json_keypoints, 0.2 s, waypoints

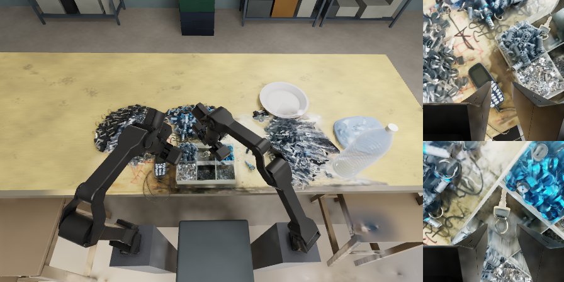R 371 25 77, 11 12 -99, -77 -61 -17, 32. L 309 197 164, 38 -13 -92, -48 -87 -8, 22. Camera -121 38 908, 53 -3 -85, -2 -100 2
{"right": {"points": [357.0, 9.7, 195.0, 390.7, 40.7, 81.0, 350.4, 8.7, 72.4]}, "left": {"points": [263.2, 212.3, 274.2, 298.6, 178.5, 162.6, 318.8, 215.4, 165.8]}}

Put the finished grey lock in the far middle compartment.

{"right": {"points": [347.4, -26.8, 196.6, 374.0, 7.5, 81.6, 346.8, -38.0, 74.2]}, "left": {"points": [263.2, 212.3, 274.1, 298.5, 178.3, 162.5, 319.0, 215.6, 165.8]}}
